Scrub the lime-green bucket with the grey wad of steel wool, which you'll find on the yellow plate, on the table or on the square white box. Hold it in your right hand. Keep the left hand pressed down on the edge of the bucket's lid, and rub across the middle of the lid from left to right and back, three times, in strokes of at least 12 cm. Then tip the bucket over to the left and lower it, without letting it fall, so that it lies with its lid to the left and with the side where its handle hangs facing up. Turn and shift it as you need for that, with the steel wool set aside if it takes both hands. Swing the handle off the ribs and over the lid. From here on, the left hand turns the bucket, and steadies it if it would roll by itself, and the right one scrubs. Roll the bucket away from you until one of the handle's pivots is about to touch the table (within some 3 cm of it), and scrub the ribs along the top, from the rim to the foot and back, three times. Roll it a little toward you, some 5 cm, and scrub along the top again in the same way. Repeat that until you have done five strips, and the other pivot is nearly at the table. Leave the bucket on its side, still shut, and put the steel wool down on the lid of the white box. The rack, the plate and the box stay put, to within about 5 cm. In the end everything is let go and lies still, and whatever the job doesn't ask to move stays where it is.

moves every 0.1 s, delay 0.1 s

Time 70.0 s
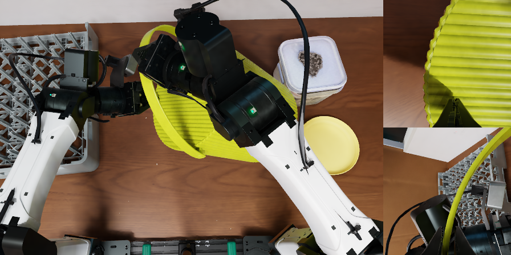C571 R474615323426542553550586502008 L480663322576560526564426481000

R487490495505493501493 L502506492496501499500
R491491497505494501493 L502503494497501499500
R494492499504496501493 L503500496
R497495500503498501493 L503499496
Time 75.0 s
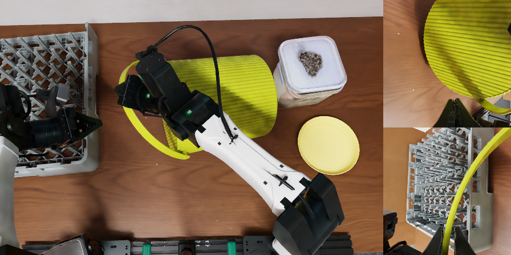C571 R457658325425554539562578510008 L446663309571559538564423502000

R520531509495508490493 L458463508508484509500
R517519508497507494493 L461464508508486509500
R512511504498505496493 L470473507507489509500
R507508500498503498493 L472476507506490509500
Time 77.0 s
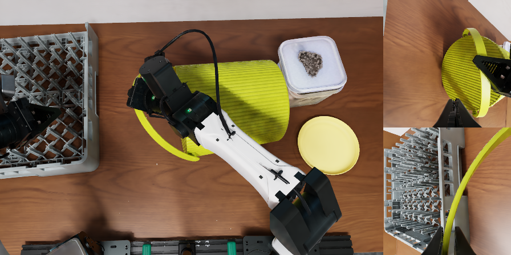C571 R462665328433561542569572504008 L429647310554562557568428514000

L497499501
hold
hold
hold
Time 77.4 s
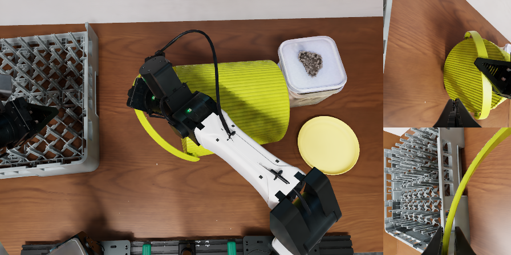C571 R462665328433562542569572503008 L428647310553562557569429514000

hold
R498502499500499498493
R497504498500499496493
R493509498501499492493
R490513499502498488493
R485519500504497483493
R482524500506496480493
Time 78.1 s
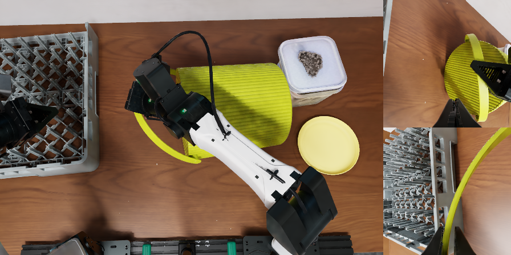C571 R461669326440569541576565503008 L428647310553562557569429514000

R482528499507495477493
R483531499507495476493
R485532499507494475493
R487533500507494475493
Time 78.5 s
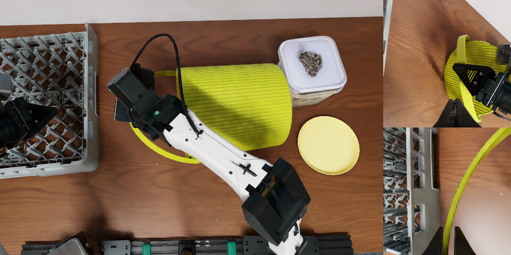C571 R457679324458580542590543509008 L428647310553562557569429514000

R490534500507494475493
R492534501507494475493
R495534501507494475493
R496534502507494475493
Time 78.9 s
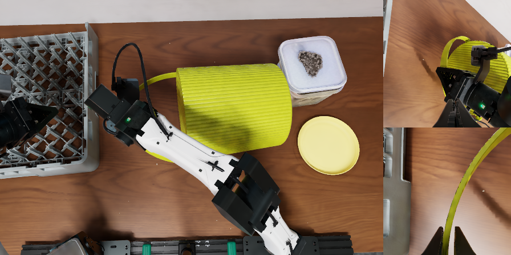C571 R455691321479588544598516515008 L428647310553562557569429514000

R499534502507494476493
R501534503507493476493
R504533503507493476493
R505532504506493476493
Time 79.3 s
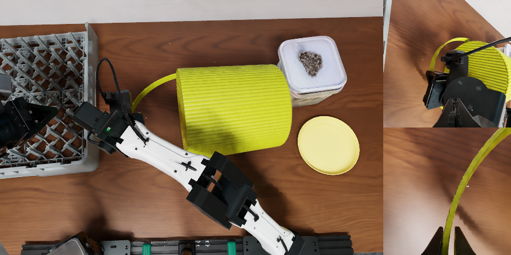C571 R457702320501588548597488519008 L428647310553562557569429514000

R503523505505494483493
R503519506504494485493
R502516505503494487493
R502517505503494487493
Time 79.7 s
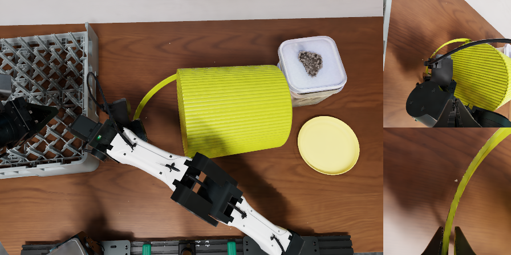C571 R460709319515585551593470521008 L428647310553562557569429513000

R501514505503494488493
R501512505502494490493
R500510506502494491493
R499510505502494492493
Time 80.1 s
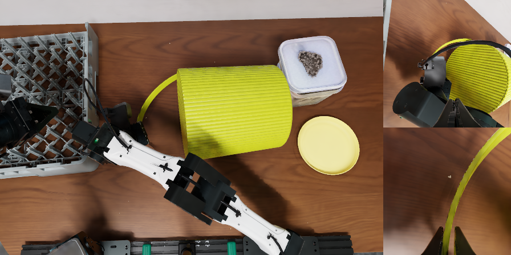C571 R462713319523582553589461522008 L428647310553562557569429513000

R499510505502494491493
R499509506502494492493
R498508506502494493493
R498507506501495493493
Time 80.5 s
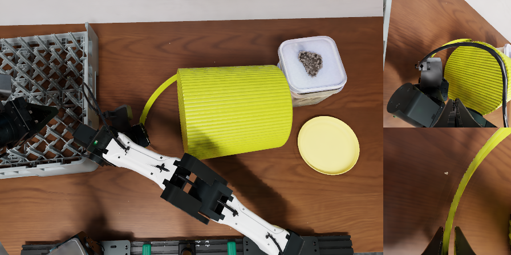C571 R464715319527580554587455522008 L428647310553562557569429513000

R498506505501495494493
R496505506501495496493
R494502506501495498493
R495502505501495497493
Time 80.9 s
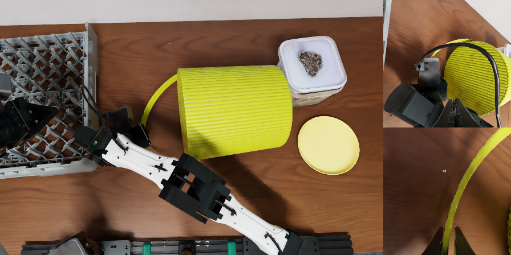C571 R465716319530579554585452522008 L428647310553562557569429513000

R495502505501495497493
R495502505501495497493
R495502505501495498493
R495500504500496499493
R495499504500497500493
R496499503
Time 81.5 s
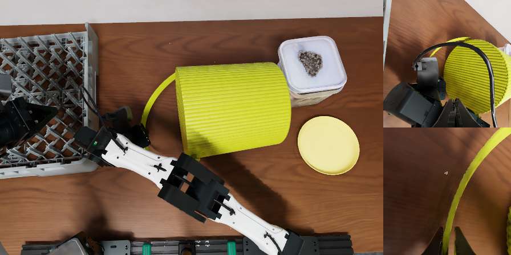C571 R464717320530578555583450525008 L428647310553562557569429513000

R498499501
hold
hold
hold
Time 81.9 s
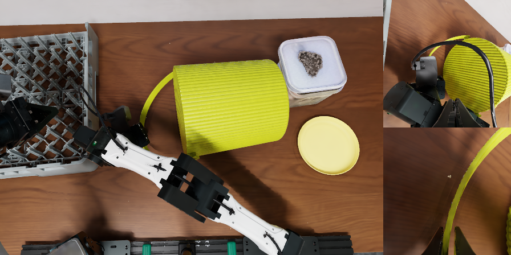C571 R464717320530578555583450526008 L428647310553562557569429513000

R499499500500500501540 L500500500500500500540
R499499500500500500540 L500500500500500500540
R501499499500501500540 L500500500500500500540
R502500499500501500540 L500500500500500500540
R503501498500502500536 L500500500500500500540
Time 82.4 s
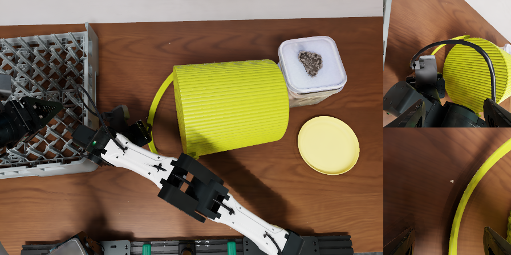C571 R463716321529577557582450526075 L428647310553562557569429513068

R503503496498501500516 L500500500500500500522
R501507494496501501500 L500500500500500500507
R501508494496501501500
R501507494496501501500
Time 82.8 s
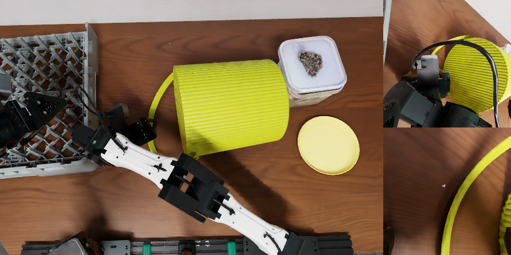C571 R463714322530575559582449524090 L428647310553562557569429513090

R500507494496501501500
R500507495496500501500
R498503495496500503500
R498499494496500505500
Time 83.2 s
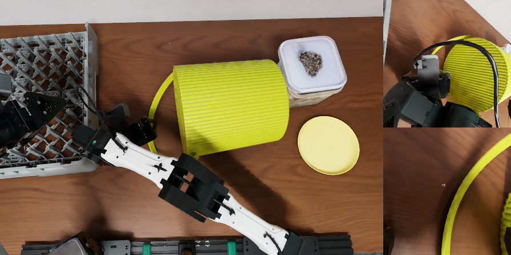C571 R464715322529576558583450523090 L428647310553562557569429513090

R494485493495502512500
R490472493495503519500
R487457495497504524500
R486441500500505526500
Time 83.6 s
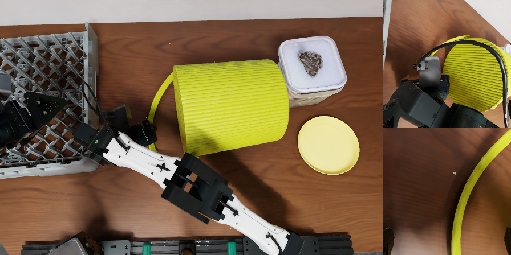C571 R461714317519585549590464526090 L428647310553562557569429513090

R490444505503505521500
R496443509506506518500
R501445508507506516500
R503441509509506516500
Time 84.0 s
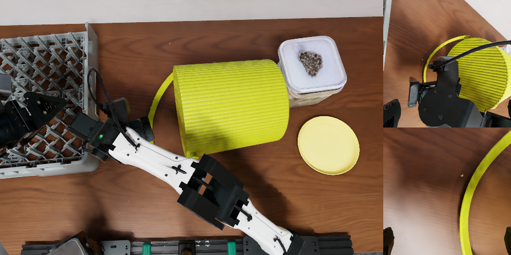C571 R458702316504588547596483523090 L428647310553562557569429513090

R505434512511506516500
R508431513513506514500
R511432513514506513500
R511445512512506510500
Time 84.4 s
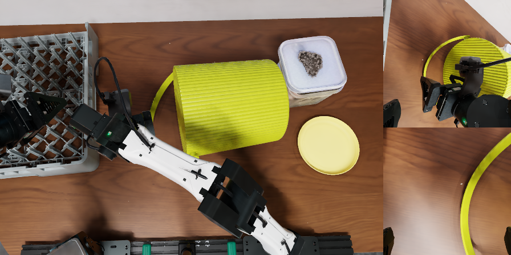C571 R458687318492585551598498518090 L428647310553562557569429513090

R514445512512506509500
R515443512513506508500
R516437513514507509500
R515442513514506508500
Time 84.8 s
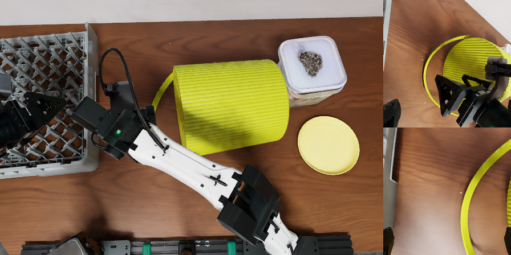C571 R460676318486582556599506516090 L428647310553562557569429513090

R519441514514507508500
R523440515515507508500
R527437515515508509500
R525444513514508507500
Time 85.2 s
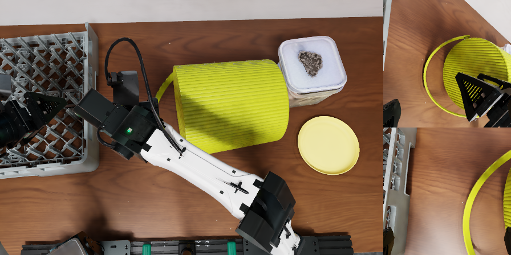C571 R463664321480576561598514514090 L428647310553562557569429513090

R531448514513507505500 L506500499502502503500
R536452515512507504500 L512500498505504505500
R543450516511507504500 L516501495506505506500
R534456512511506503500 L515507493502504504500
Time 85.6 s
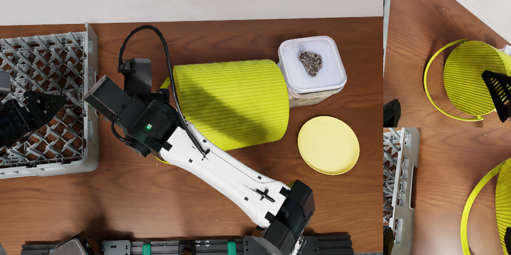C571 R470654324479572567598520509090 L430643311552560561572431505090

R535461510509504502500 L518511493502505506500
R540468510508503500500 L523513493504507508500
R536473510507503499500 L520513492502506507500
R539473510507502499500 L520512491503505508500
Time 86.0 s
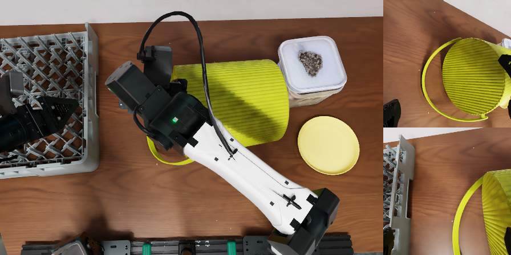C571 R480648328480569569597523506090 L437642309552558563577437494090

R542475509506501498500 L522514493505506510500
R537479508506501498500 L518515493502505508500
R539479508506501497500 L518514492502504508500
R541482508505500496500 L520515494504505510500
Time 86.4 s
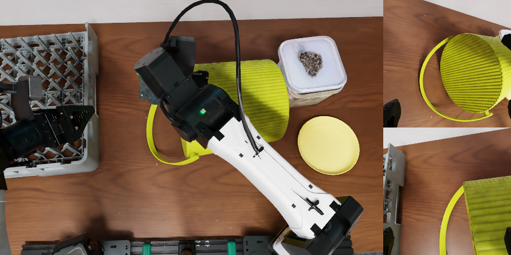C571 R489646330480570569597523505090 L443641308552556565582446481090

R536483507505500496500 L517516494502504508500
R538483507505500496500 L517515493503504509500
R541484506504500496500 L519516495505505511500
R536484506504500496500 L515517495502503509500
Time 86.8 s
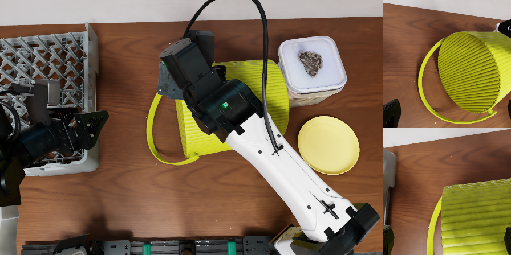C571 R500646333482571568598521505090 L452641306553554566584457468090

R539484506504500496500 L515516495503503510500
R542486505504499495500 L518517496505504512500
R537487503504500495500 L514517497504503510500
R538486503504500494500 L513517497504503511500
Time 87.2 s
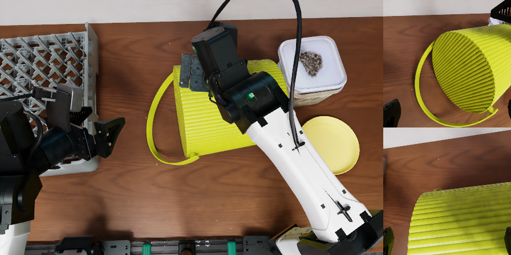C571 R511646337483572567598520503090 L459640304554552567584468457090

R541486504503499494500 L517518498506503513500
R536487503503500495500 L514518498504503511500
R538487503503499494500 L513519499505502512500
R540487503503499494500 L515519500507502513500
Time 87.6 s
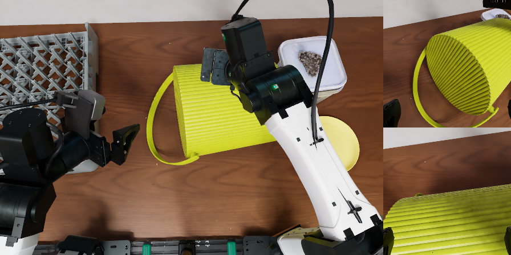C571 R520646340485573566598518503090 L466640303554550568583480449090

R535486502503499494500 L512519500504502511500
R537485502504499494500 L512520501505501512500
R539484503504499494500 L516520503507502513500
R534483503504499495500 L513521502504501512500
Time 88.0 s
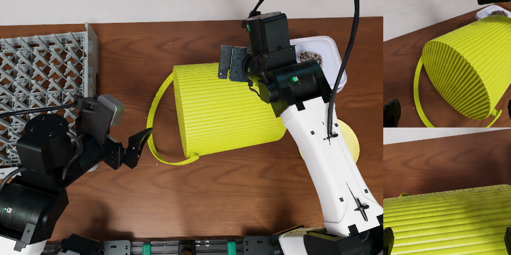C571 R532647342486576564599516502090 L474640303555547568580492440090

R536483504504499494500 L512522503504501512500
R538483506504498494500 L516523506506501513500
R533482506505499494500 L513525505504501512500
R534487508504499493500 L513529506503501513500
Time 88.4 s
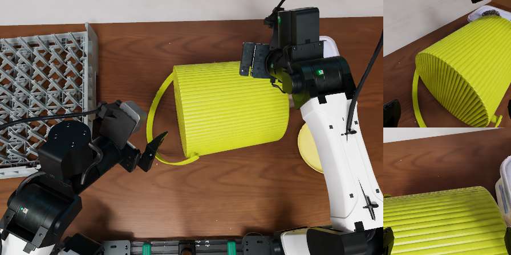C571 R543647343489576564599514501090 L481641302557545569576504435090

R537492509503498493500 L516529508505501513500
R532493509503499494500 L514528507503501512500
R534496508502499493500 L514531507503500512500
R536499509502498493500 L517530508504501512500
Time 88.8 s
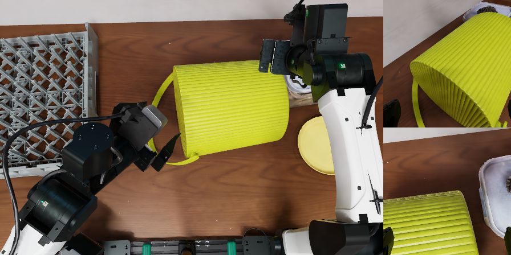C571 R552649346489577563599513501090 L487642304557543570572515432090

R531497508502499493500 L513529506502500511500
R533501509502499492500 L513533507502500512500
R534503510503498492500 L516532508504501512500
R530501509503499493500 L513531506502500511500
